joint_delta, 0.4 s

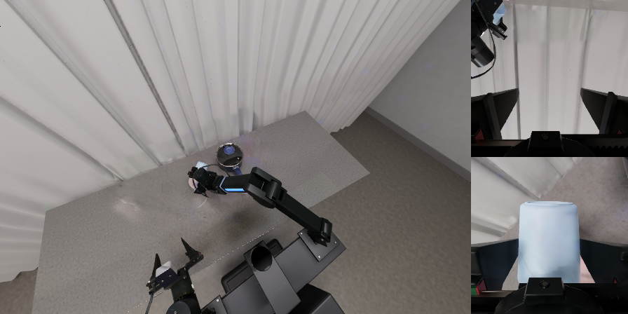R joints 33 149 100 12 23 -114, 564 38 93, 81 7 -58, -38 -69 -62, 70. L joints 0 5 1 -3 -1 -1, 246 251 281, 99 0 -15, -1 100 -3, 85. Camera 127 69 884, 44 -27 -85, -52 -85 0

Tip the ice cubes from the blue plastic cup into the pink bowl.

R538526497575604415489
